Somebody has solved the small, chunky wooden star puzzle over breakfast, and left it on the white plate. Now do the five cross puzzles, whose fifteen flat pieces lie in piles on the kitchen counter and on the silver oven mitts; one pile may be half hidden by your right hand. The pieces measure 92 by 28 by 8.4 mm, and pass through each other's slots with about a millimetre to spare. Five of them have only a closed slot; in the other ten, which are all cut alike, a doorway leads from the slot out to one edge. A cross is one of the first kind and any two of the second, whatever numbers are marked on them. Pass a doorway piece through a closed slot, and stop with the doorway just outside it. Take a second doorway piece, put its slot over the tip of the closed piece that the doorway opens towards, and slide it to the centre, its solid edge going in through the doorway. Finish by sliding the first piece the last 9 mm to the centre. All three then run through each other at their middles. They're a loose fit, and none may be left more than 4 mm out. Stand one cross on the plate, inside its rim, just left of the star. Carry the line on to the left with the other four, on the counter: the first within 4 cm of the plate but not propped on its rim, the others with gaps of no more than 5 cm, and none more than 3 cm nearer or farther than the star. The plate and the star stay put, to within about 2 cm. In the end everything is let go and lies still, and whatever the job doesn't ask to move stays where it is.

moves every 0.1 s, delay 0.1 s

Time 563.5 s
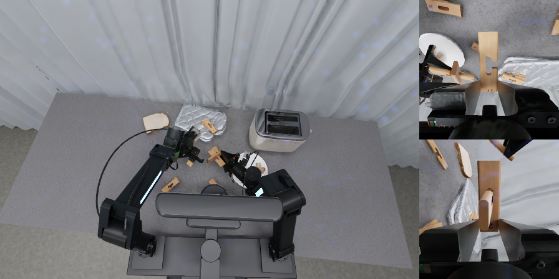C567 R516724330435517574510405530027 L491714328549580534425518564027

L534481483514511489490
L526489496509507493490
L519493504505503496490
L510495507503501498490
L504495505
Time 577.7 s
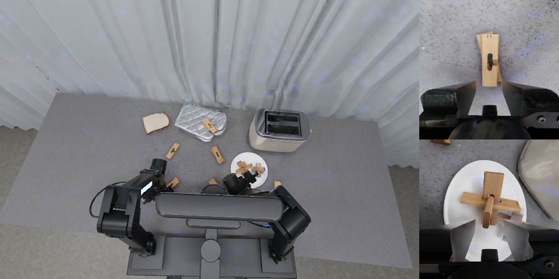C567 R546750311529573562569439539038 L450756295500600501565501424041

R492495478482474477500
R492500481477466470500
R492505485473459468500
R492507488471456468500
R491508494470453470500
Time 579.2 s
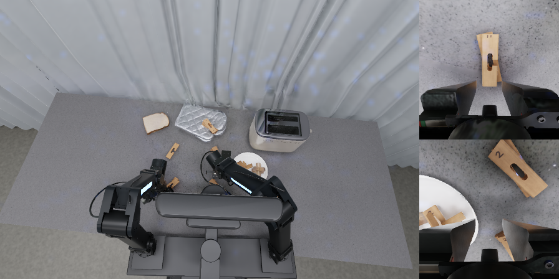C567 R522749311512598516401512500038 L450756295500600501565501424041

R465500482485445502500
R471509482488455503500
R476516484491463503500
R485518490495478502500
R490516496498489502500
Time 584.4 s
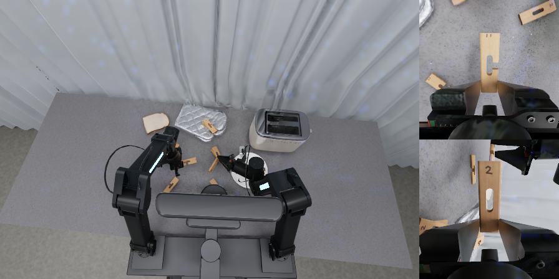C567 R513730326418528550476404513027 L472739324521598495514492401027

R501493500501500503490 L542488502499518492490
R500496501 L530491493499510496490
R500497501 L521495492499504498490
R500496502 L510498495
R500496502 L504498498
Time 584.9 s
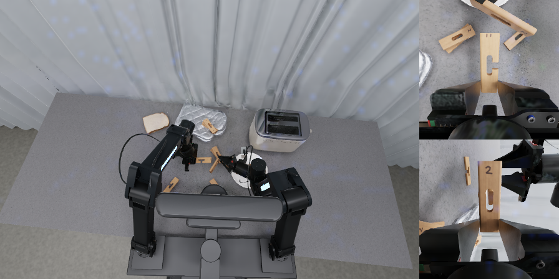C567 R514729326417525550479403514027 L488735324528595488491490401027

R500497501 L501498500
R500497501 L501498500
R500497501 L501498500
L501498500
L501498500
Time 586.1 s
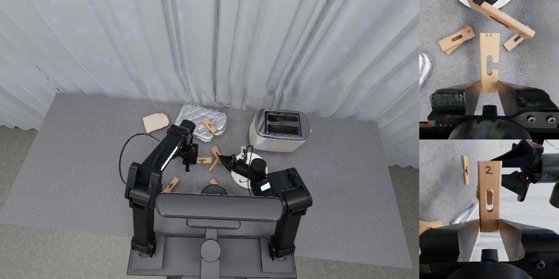C567 R514728326417524551480403512027 L488734323528595488492490401027

L507499498
L505501500
L503501499
L502503499
L502504499
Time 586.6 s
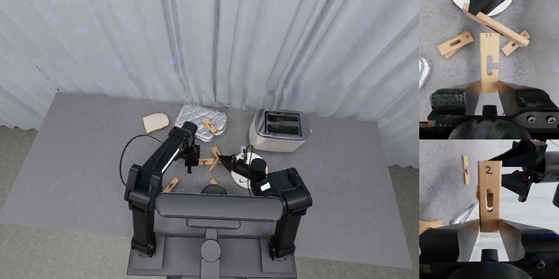C567 R514728326417524551480403512027 L491734322529595489493490401027

L503505500
L503506500
L502503499500500502490
L501499499500501504490
L499496499500501506490
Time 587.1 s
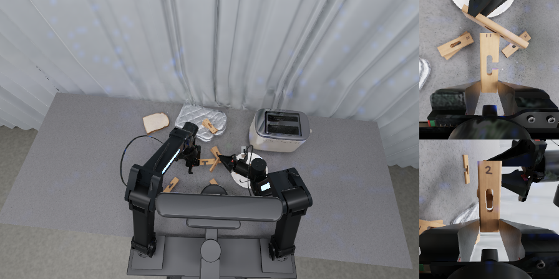C567 R514728326417524551479403513027 L492734322529595489493491401026

L497495499499501506490
L496496499499500505490
R501502500 L497496499499500504490
R501503500 L497500496
R501504500 L497504495
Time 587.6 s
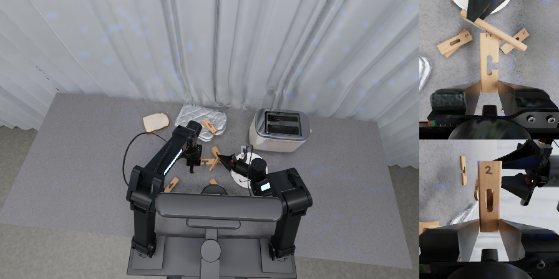C567 R513727326416523550480403511027 L492732321522597489492491401026

R501503500 L497504496501503500490
L497502499502506500490
L498502502502511500490
L499502505502515499490
R501501501 L501502506502516499490
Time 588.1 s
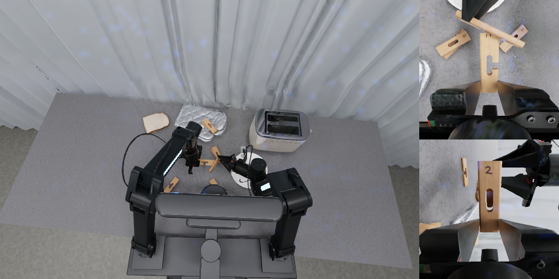C567 R513727326416523549480403512027 L491732321522597490484493401026

R501501501 L502502505502515499490
L502503503501513500490
L502503502501511500490
L502502501500509500490
L502501501500509500490
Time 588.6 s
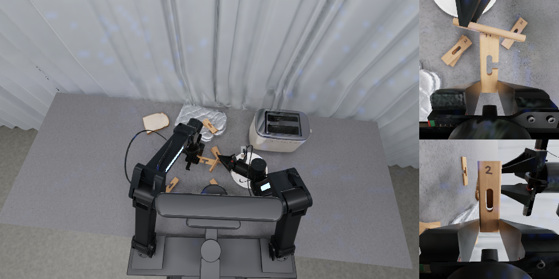C567 R513727326417523550480403512027 L492732325522597490467498406026

L503502501500509500490
L505502502500508499490
L506502502500508499490
L507501501500508499490
L507501500500507499490
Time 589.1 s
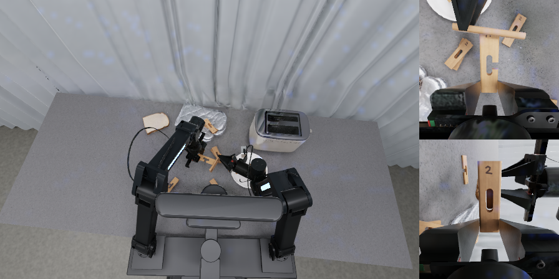C567 R514728326417524551480403512027 L494732327521597489457499410026

L507501500500506499490
L507501501500506499490
L506501501500505499490
L503502500
L502502500
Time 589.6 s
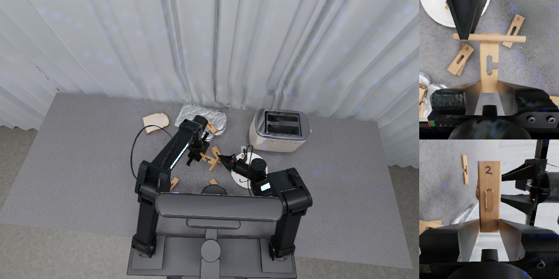C567 R514728326417524551480403512027 L496732327520597489450500413027

L501502500
L501502499
L501502500
L501502500
hold
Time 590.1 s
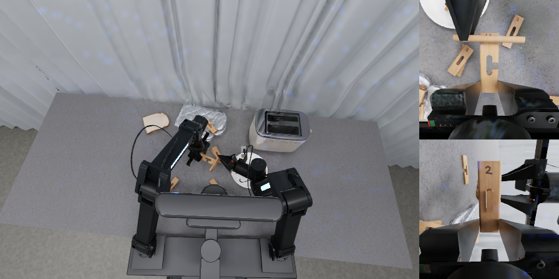C567 R514728326417524551480403512027 L496732327521597488449500414027

hold
hold
L505499498501501500490
L510497496501503499490
L514496493
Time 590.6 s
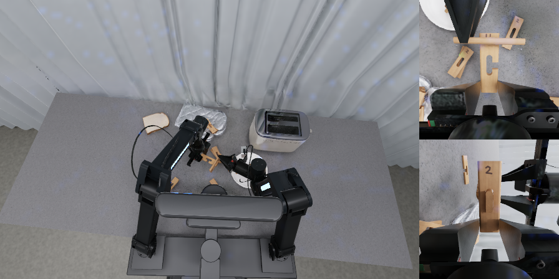C567 R514728326417524551479403512027 L497732327522597488448501415027

L515494493
L510495496
L508496497
L508496497
L508495496
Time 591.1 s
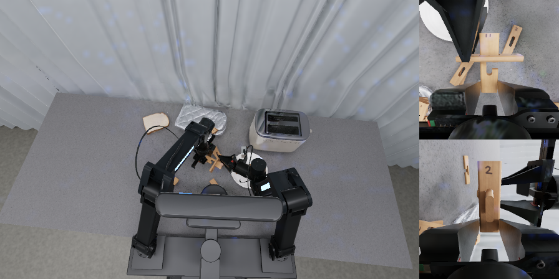C567 R514728326417524551479403513027 L503731324522597487446501416027

L506496497
L505496498
L505496497
L506497497
L505497497
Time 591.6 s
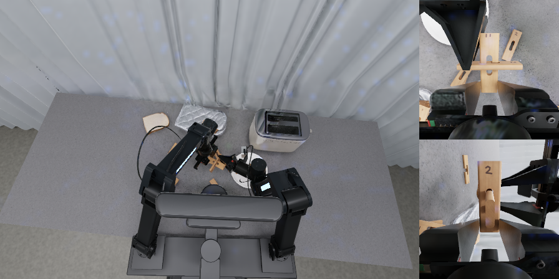C567 R514728326417524551479403513027 L505730322522597487446501416027

L504497497
L503498497
L502498498
L501498499
L501499499
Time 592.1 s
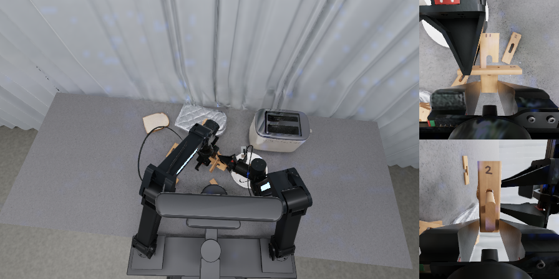C567 R514728326417524551480403512027 L506730321522597488446501416027

L501498499
L501498499
hold
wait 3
L500500500501500500516
L500500500500500500516
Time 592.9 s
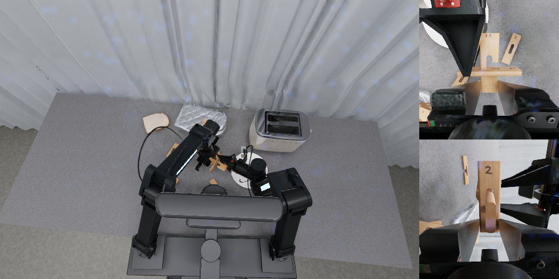C567 R514728326417524551480403512027 L506729321522597488446502416028

L500499501500500500511
hold
L498497500
L498494500
L497488501
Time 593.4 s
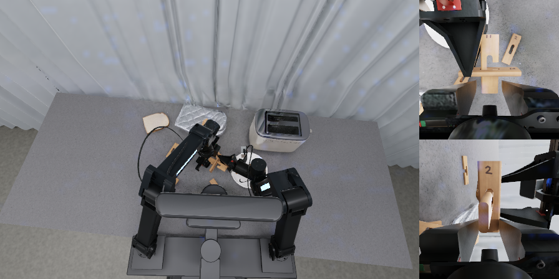C567 R514728326417524551480403512027 L507728321522597488446502416041

L496484501
L484487501501508501500
L473493501501517502500
L459509498504532503500
L451522495507543504500
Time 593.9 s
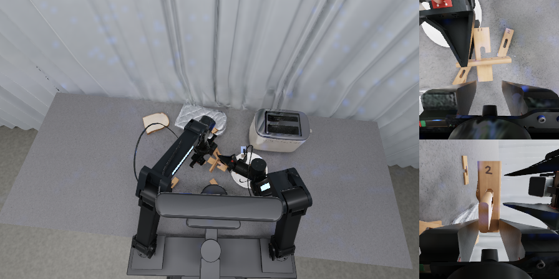C567 R514728326417524551480403512027 L500724322520597486436502424041

R500500502498505502490 L451513497514551503500
R500499505496509504490 L454498501521554500500
R501497508494514507490 L458495501523556500500
R502496509492516509490 L460503498523556504500
R504496508492516510490 L464524490514552506500
